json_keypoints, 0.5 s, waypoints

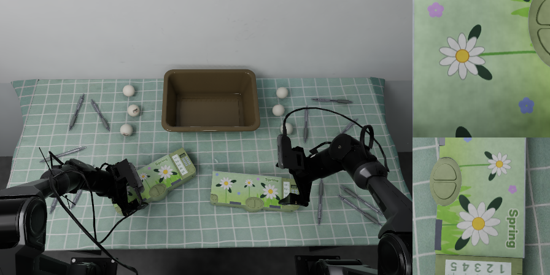R 224 -206 111, -6 41 -91, 99 -8 -10, 99. L 230 200 33, 12 -49 -86, -87 -46 15, 99. Camera 4 12 871, 42 -2 -91, -2 -100 1
{"right": {"points": [231.2, -255.5, 220.2, 165.1, -201.0, 117.1, 283.6, -210.6, 105.2]}, "left": {"points": [216.5, 259.1, 136.5, 178.2, 172.3, 41.9, 282.5, 227.7, 24.2]}}

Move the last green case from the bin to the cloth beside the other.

{"right": {"points": [232.0, -257.4, 219.4, 165.0, -203.5, 116.5, 283.7, -213.2, 103.9]}, "left": {"points": [214.5, 232.5, 149.3, 179.7, 167.7, 37.2, 284.8, 225.0, 35.3]}}
